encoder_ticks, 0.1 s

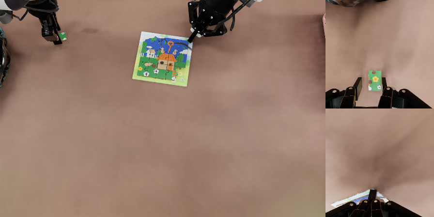R joints 13 47 19 -96 27 131 50, 501 -104 18, -35 44 -83, -69 -72 -10, 0. L joints -52 30 24 -120 -26 142 -111, 497 270 24, -9 -2 -100, 97 21 -9, 39. Camera -4 -24 866, 33 0 -94, 3 -100 1
2190,2580,2263,959,2359,3536,2618,0,1459,2395,2321,679,1755,3659,785,39

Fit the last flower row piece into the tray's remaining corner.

2190,2580,2263,959,2359,3536,2618,0,1464,2412,2318,691,1754,3664,792,39
